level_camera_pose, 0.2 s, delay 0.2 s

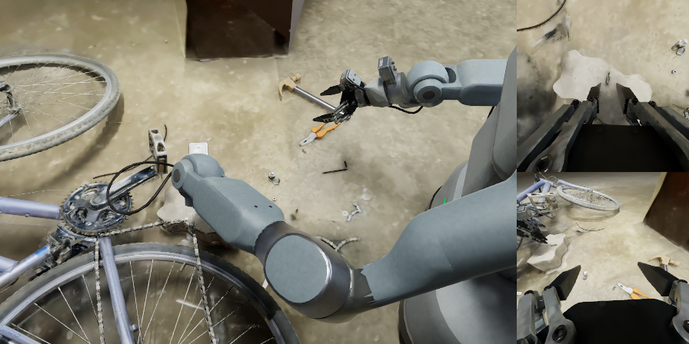R 163 805 771, -80 55 24, 29 0 96, 101. L -150 921 544, -10 92 37, 99 6 12, 27. Camera 1052, 0 83 56, 100 0 0
R541701443420555524529500596101 L463730386490592537599506512027

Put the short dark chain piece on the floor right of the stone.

L461732388490592537599506512026
